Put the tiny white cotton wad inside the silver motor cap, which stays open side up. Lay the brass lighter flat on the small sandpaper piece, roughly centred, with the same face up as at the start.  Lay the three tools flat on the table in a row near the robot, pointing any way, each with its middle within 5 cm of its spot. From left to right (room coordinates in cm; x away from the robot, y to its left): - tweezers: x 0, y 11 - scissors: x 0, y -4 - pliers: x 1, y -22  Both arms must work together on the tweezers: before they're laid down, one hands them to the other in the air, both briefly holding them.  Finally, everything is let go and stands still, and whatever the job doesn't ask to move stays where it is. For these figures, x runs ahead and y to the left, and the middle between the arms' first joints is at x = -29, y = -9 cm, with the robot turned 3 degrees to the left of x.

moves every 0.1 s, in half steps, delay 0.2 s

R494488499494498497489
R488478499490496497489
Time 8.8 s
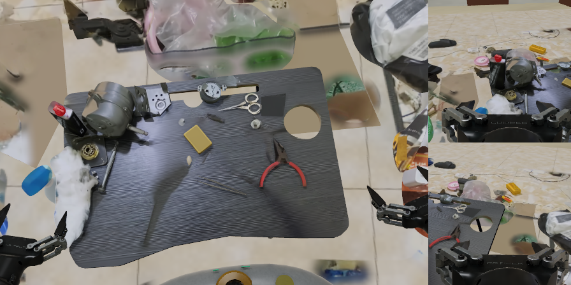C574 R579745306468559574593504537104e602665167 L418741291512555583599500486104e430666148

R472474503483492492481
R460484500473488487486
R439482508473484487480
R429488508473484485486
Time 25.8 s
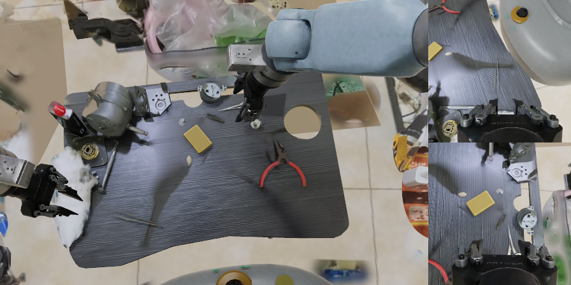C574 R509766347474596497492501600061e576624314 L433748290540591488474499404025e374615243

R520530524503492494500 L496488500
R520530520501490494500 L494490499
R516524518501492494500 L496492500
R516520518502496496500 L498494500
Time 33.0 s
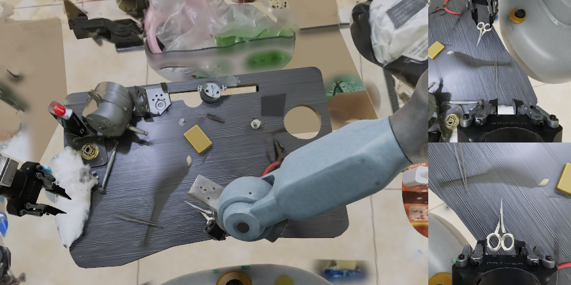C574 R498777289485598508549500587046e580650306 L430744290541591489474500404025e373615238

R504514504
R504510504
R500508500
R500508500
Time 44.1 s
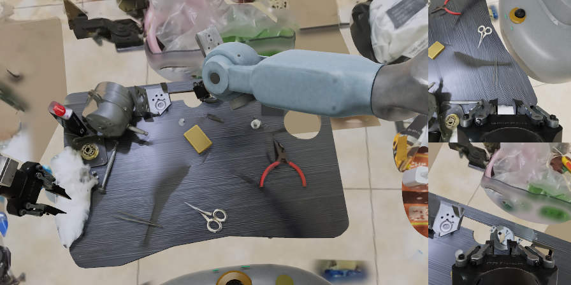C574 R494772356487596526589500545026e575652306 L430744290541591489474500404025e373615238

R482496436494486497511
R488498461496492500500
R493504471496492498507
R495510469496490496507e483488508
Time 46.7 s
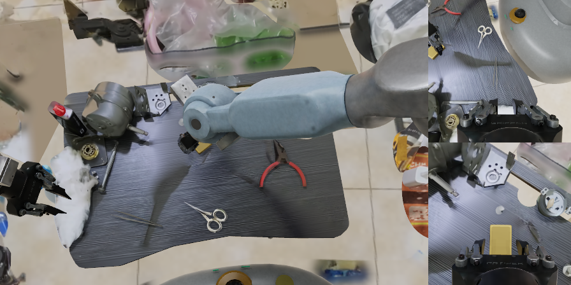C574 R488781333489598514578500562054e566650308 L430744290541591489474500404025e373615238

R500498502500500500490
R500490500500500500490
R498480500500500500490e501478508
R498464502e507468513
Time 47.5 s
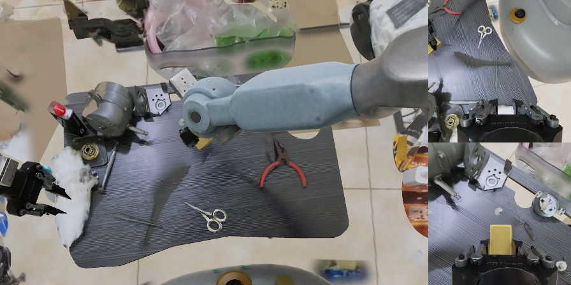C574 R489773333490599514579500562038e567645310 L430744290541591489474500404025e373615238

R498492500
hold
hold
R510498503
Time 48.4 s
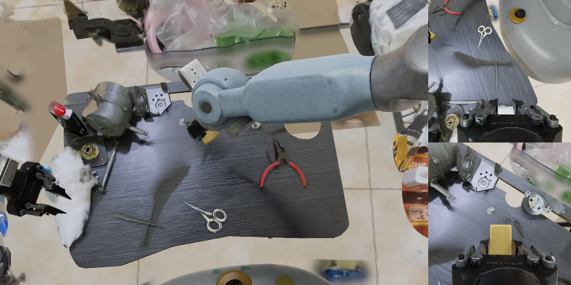C574 R494769336489598514580501559038e573641311 L430744290541591489474500404025e373615238

R550500525500506500490e526476502
R569500536500508498490e532472501
R542498524
R546498524502504500490
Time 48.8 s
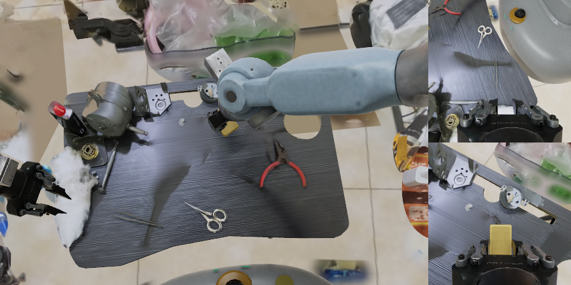C574 R504770340490599514583501555038e580639310 L430744290541591489474500404025e373615238

R554500525500506500490
R571500535500508498490e528476499
R542500524e508474503
R546502526502506498490
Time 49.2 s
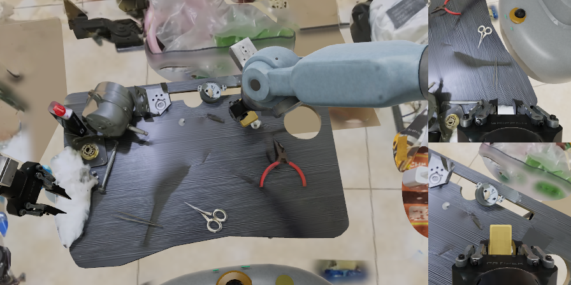C574 R515770345490599514585501552038e585636310 L430744290541591489474500404025e373615238

R552508525500508500490
R558510527500510500490
R540518522500506498490
R525524512500504500490e490502503
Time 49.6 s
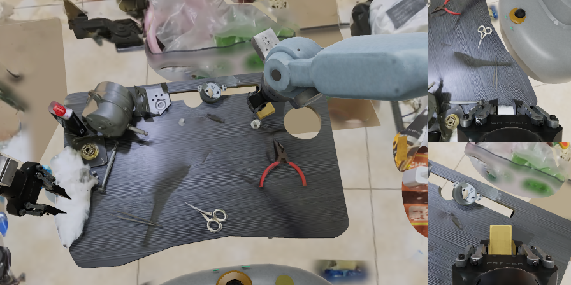C574 R524770350491598515588501548038e588633309 L430744290541591489474500404025e373615238

R519526508e488502505
R521520510500502498490
R511510507
R504512500
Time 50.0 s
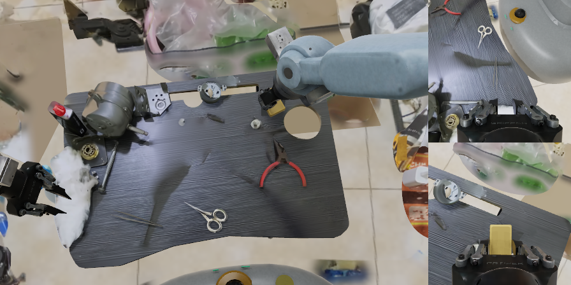C574 R529775353491598515589501546038e588633309 L430744290541591489474500404025e373615238

R500514500
R502516500e481500506
R502516502e481498506
R504510504
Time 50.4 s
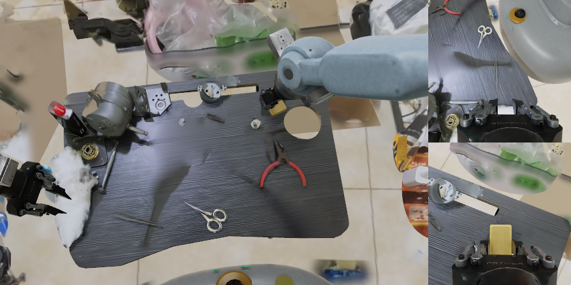C574 R530777353491598515589501545038e587635309 L430744290541591489474500404025e373615238

R504506504
R502508500
R502506500500500500516
R502504500500500500516
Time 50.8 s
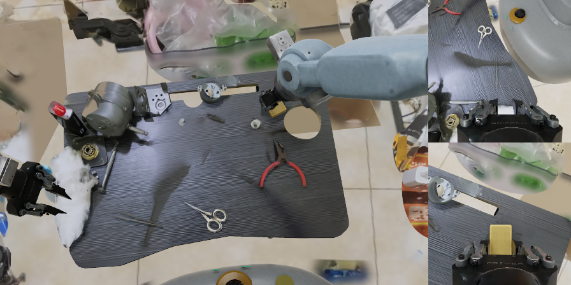C574 R530779353492598515589501545038e585635310 L430744290541591489474500404025e373615238

R502502500500500500512e489492505
Re489492505
R502500504
hold
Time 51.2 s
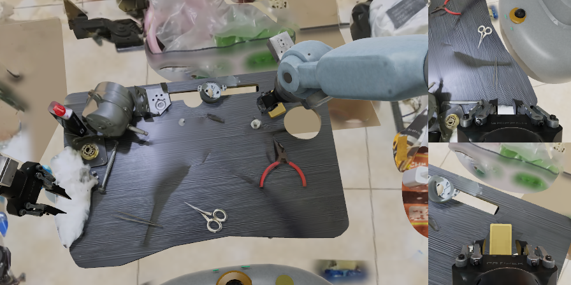C574 R530780353491598515589501545052e584635310 L430744290541591489474500404025e373615238

hold
hold
hold
hold
hold
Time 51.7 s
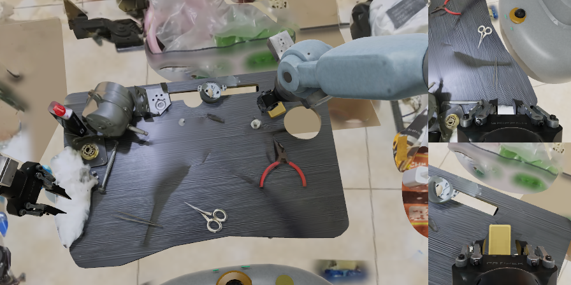C574 R530780353492598515589501545052e584634310 L430744290541591489474500404025e373615238

hold
R500486500
R500474500
R497462492500502500500
R494456481
R484472456500504500495
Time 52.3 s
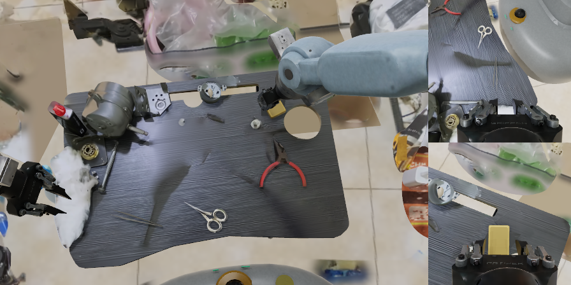C574 R531776353492598515590500545052e585632311 L430744290541591489474500404025e373615238

R482490434500508500495
R485500444
R495502445498504502493
R504500438500508502494
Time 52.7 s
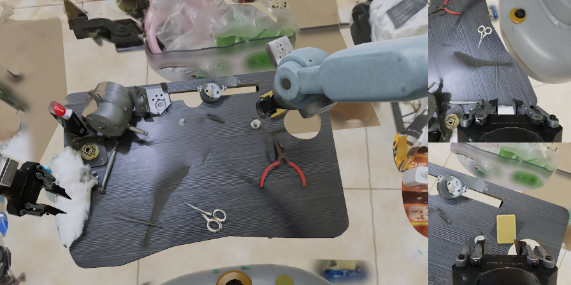C574 R529772346493598516591500541048e588628310 L430744290541591489474500404025e373615238

R504502418496506502500
R501502442e523514488
R506510456498502500500e523520488
R510514461500506500500
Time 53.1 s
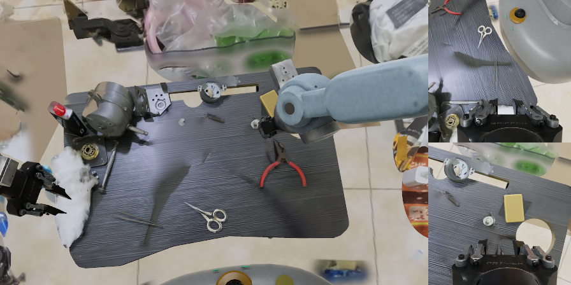C574 R529772335493598516593500537042e592629309 L430744290541591489474500404025e373615238

R510516457
R507512465498504500500
R509510473
R506508478
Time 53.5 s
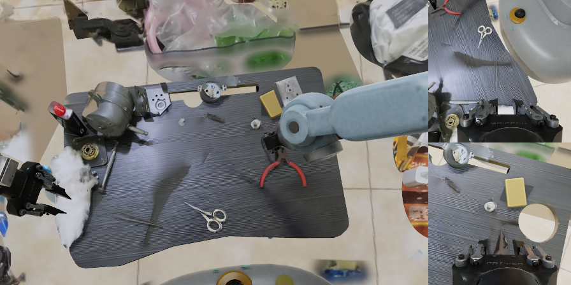C574 R531774328494598517594500534042e595632307 L430744290541591489474500404025e373615238

R507508485
R507510485500502500500
R507510485
R508510483
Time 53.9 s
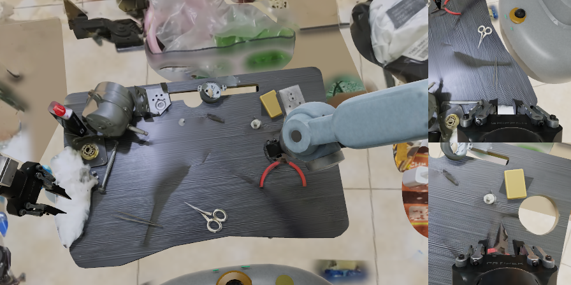C574 R532775325494598517595500532042e596633306 L430744290541591489474500404025e373615238

R505510486
R505508488
R503504492e509508493
R500500496e509508495
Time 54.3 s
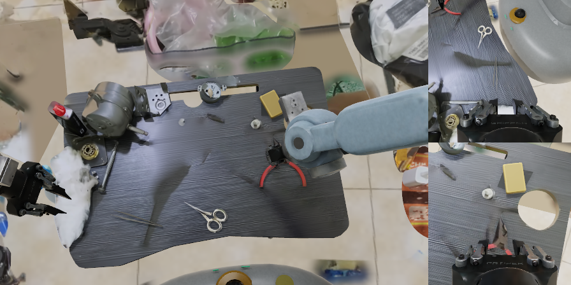C574 R534777323494598517595500532042e597634306 L430744290541591489474500404025e373615238

R499500494
R498500496
R498500496
hold
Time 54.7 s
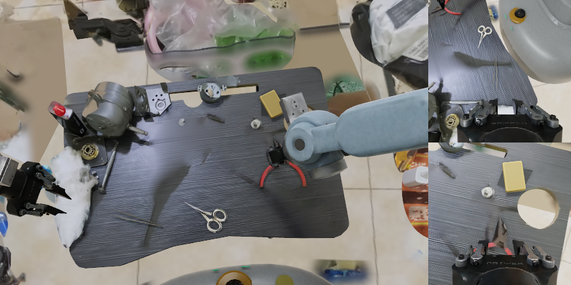C574 R534777322494598517595500532042e598635305 L430744290541591489474500404025e373615238

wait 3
R499510506500502500500
R499522510
R501520512
R501514510
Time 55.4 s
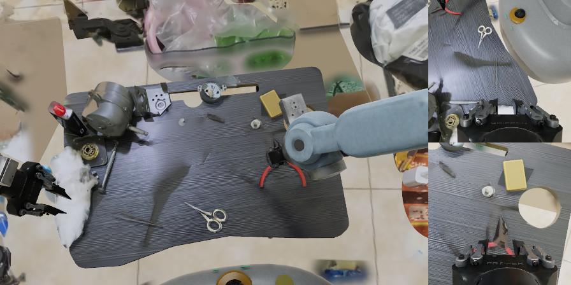C574 R534778322494598516595500531042e598636305 L430744290541591489474500404025e373615238

R499506508
R500502504
hold
hold
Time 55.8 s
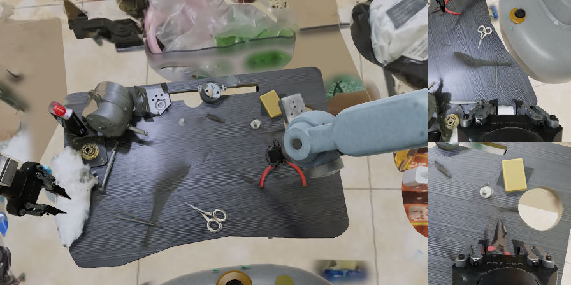C574 R534781323495599516595500531042e596638305 L430744290541591489474500404025e373615238

R500500504500500500470
R500500504500500500470
R498500502500500500480
R498500502500500500486
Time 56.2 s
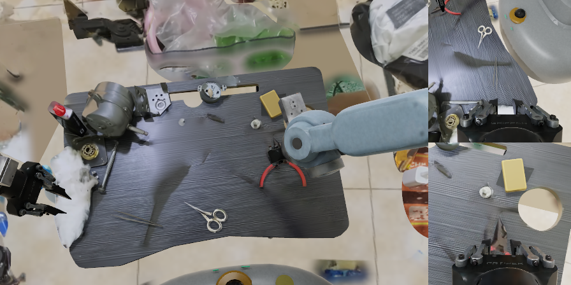C574 R534781324495599516595500531030e596638305 L430744290541591489474500404025e373615238

R500492500500500500486
R500482500500500500486
R500464500
R498450500
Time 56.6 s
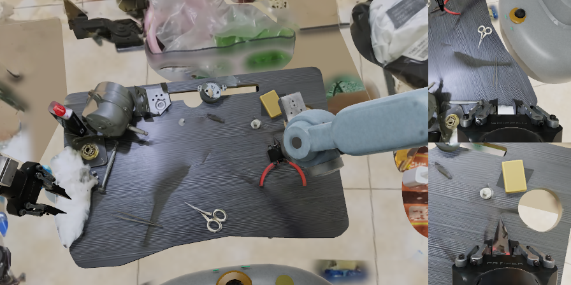C574 R534780324495599516595500531027e597637305 L430744290541591489474500404025e373615238

R496452500e529478491
R496460498e527486488
R496478496
R496492498
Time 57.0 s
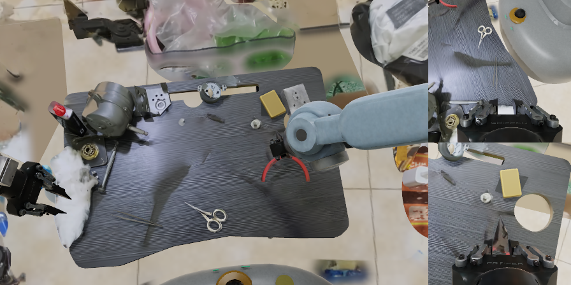C574 R534772324495599516595500531027e600633304 L430744290541591489474500404025e373615238

hold
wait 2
R501498488
R504498478
R510500455
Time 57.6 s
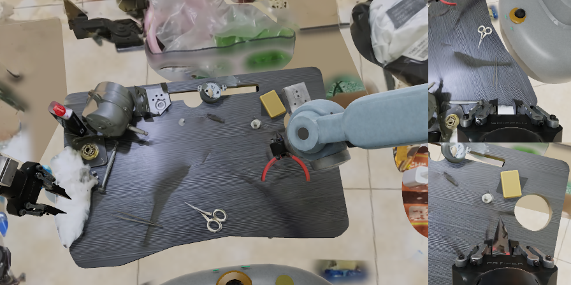C574 R534770324495599516595500531027e602632304 L430744290541591489474500404025e373615238

R514502433
R509504445
R507510448e520520484
R510514453e522526480
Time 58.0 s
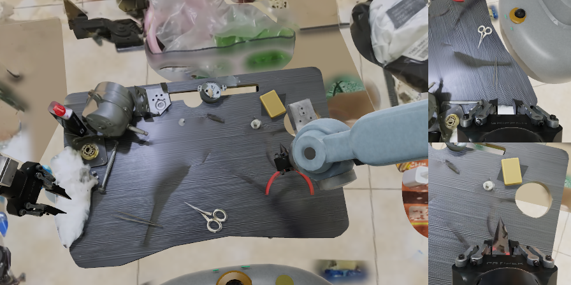C574 R536770315495598517595500531027e605633302 L430744290541591489474500404025e373615238

R509520441
R503510468
R504516478
R505522484
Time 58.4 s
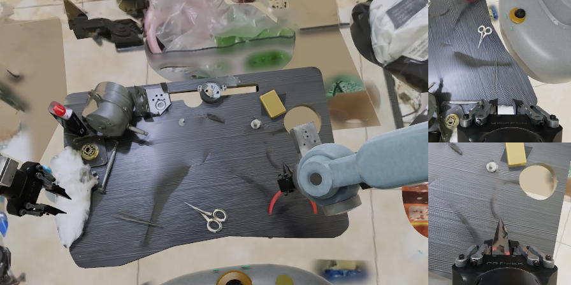C574 R537772307494598516595500531027e607637299 L430744290541591489474500404025e373615238

R506526480
R505520486
R503512492
R502512496
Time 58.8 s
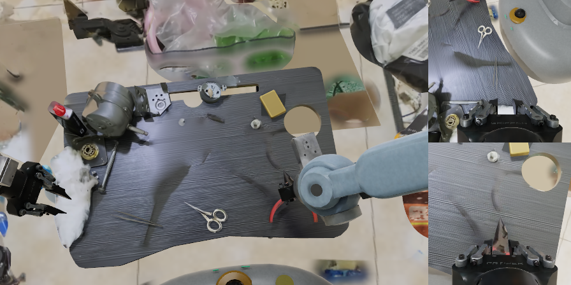C574 R538776303494599516595500531027e607639299 L430744290541591489474500404025e373615238

R500514500
R502516500
R502516500
R502512500
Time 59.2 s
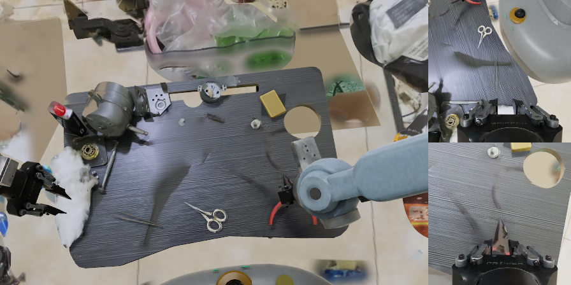C574 R538778303494599516595500531027e606641299 L430744290541591489474500404025e373615238

R502510498
R502506500500500500514e505508494
R502504498500500500512
R502502500500502500510
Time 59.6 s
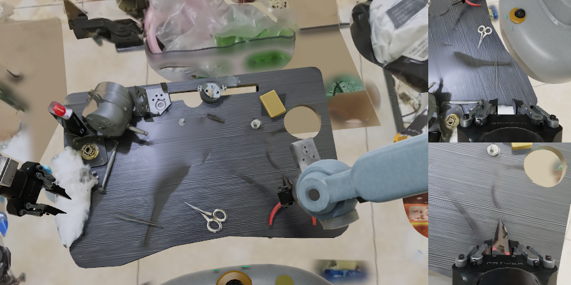C574 R538780303494599516595500531027e606642299 L430744290541591489474500404025e373615238

hold
hold
R504502502
hold
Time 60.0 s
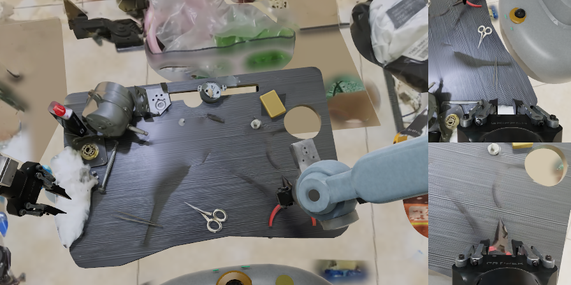C574 R538780302494599516595501531038e606643298 L430744290541591489474500404025e373615238

hold
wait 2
R500490500
R500478500
R500452500
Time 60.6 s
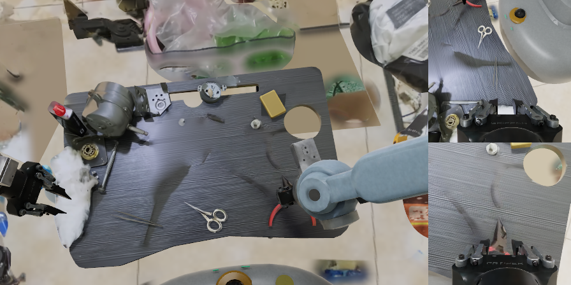C574 R538780303495599516595500530038e607642298 L430744290541591489474500404025e373615238

R502432500
R518414502
R536406501e574444455
R552404501e588442436
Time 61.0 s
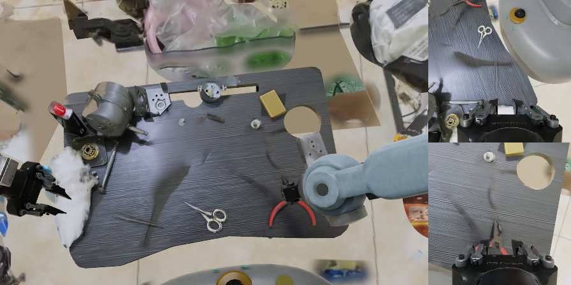C574 R540770303495599516595500530038e612636296 L430744290541591489474500404025e373615238

R554404501
R550416503
R548430502
R532454499
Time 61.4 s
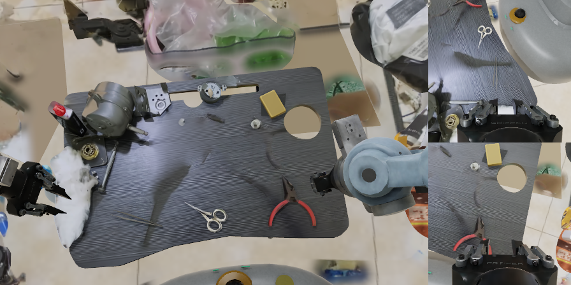C574 R552752304495599516595500530038e627624284 L430744290541591489474500404025e373615238

R516472501
R504488496e512500481
R500496498e507504489
hold
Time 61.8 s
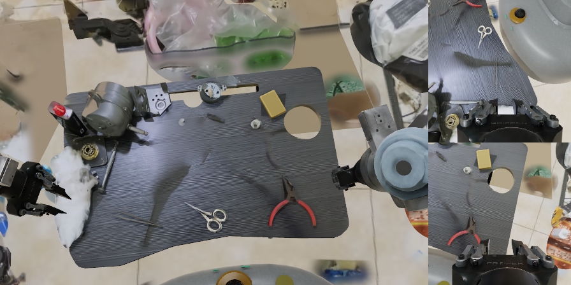C574 R558743304495599516595500530038e635618275 L430744290541591489474500404025e373615238

hold
hold
hold
hold
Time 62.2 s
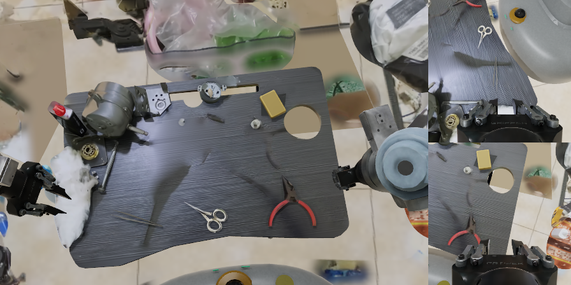C574 R558743304494599516595500530038e635619274 L430744290541591489474500404025e373615238

hold
hold
hold
hold
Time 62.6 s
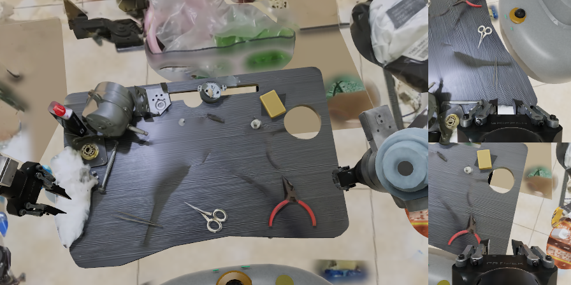C574 R558743304494599516595500530038e635619274 L430744290541591489474500404025e373615238

hold
hold
hold
hold
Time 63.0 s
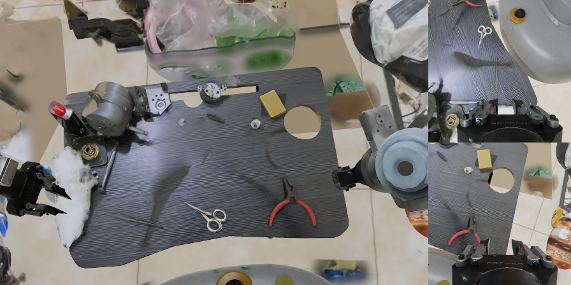C574 R558743304494599516595500530038e635619274 L430744290541591489474500404025e373615238

hold
hold
hold
hold
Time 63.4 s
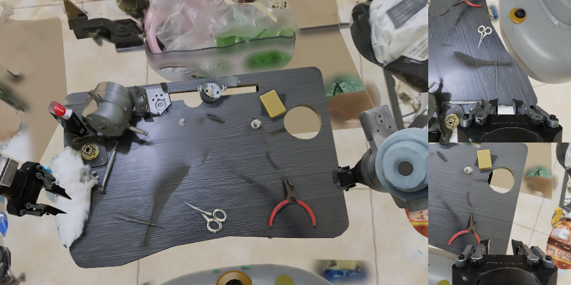C574 R558743304494599516595500530038e635619274 L430744290541591489474500404025e373615238

done
